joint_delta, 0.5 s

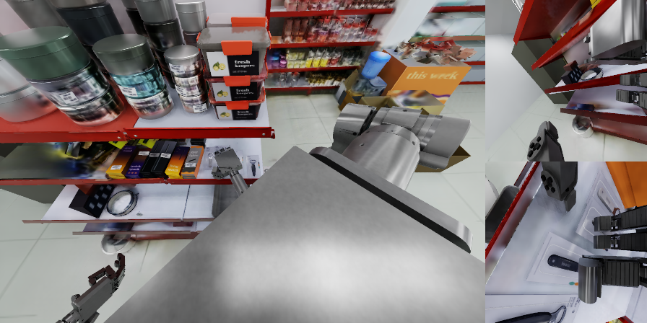R joints -106 100 -132 72 -120 -69 -73, 447 -283 332, 25 2 -97, -63 76 -15, 43, tips -59 -64 138, -68 -114 135, -45 -132 134, -6 -90 64. L joints -109 -70 -156 1 -30 -68 61, 492 431 181, 85 45 -28, 40 -89 -22, 129, tips -62 47 147, -94 191 126, -74 219 119, -11 105 32. Torso joints 232. Base. Head -45 55. Camera 43 -43 1014, 42 -40 -81, -70 -71 -2

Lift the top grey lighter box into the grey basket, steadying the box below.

R469490480595525539434501t500501500i500501500m500500500r500500500 L500500500500500500500501t500500500i500501500m500500500r500500500 B500500500 E501500
